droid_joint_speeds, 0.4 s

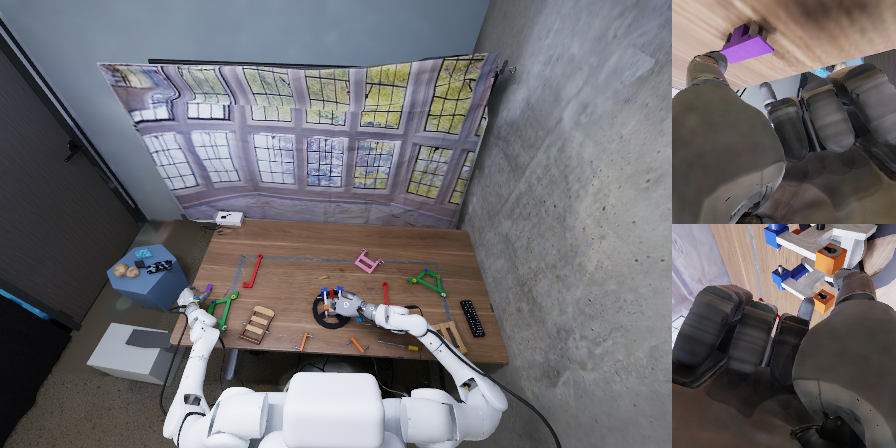R joints -49 -56 -24 -130 -64 34 17, 428 -22 156, 51 7 -86, -42 -85 -32, 29, tips -53 -149 232, -50 -185 232, -23 -147 130, -4 -151 127, 16 -156 123. L joints 65 42 -7 -90 1 38 18, 533 626 53, 49 -8 -87, 17 99 0, 43, tips -72 140 224, -71 192 224, -30 149 127, -9 149 125, 11 154 120. Camera -87 5 1293, 65 0 -76, 2 -100 1

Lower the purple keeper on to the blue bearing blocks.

[0.00, 0.00, 0.00, 0.00, 0.00, 0.00, 0.00, 0.67, 0.000, 0.000, 0.000, 0.000, 0.000, 0.000, 0.000, 0.000, 0.000, 0.000, 0.000, 0.000, 0.000, 0.000, 0.000, -0.02, -0.01, 0.02, 0.05, 0.01, -0.03, 0.01, 0.53, 0.000, 0.000, 0.000, 0.000, 0.000, 0.000, 0.000, 0.000, 0.000, 0.000, 0.000, 0.000, 0.000, 0.000, 0.000]
